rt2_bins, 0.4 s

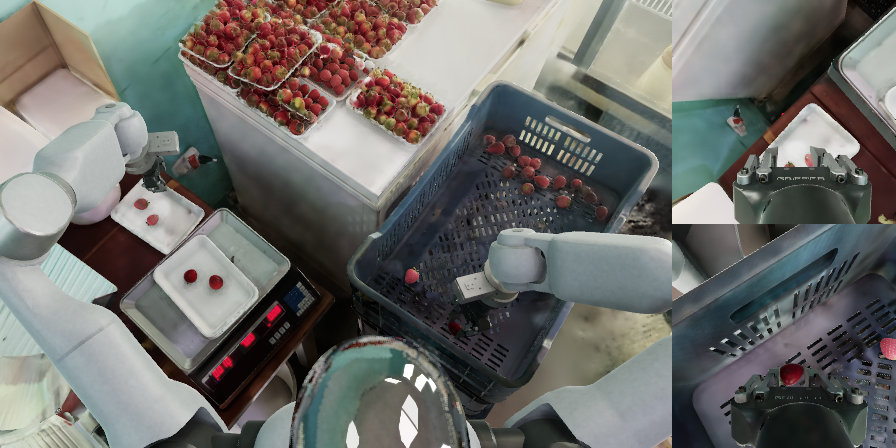R 272 -200 158, -12 21 -97, 95 30 -5, 31. L 615 435 200, 26 4 -97, -96 -13 -26, 43. Camera -30 22 1277, 44 2 -90, 0 -100 -2

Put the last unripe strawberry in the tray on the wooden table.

0 132 124 171 128 127 128 184 128 128 128 128 128 128 145
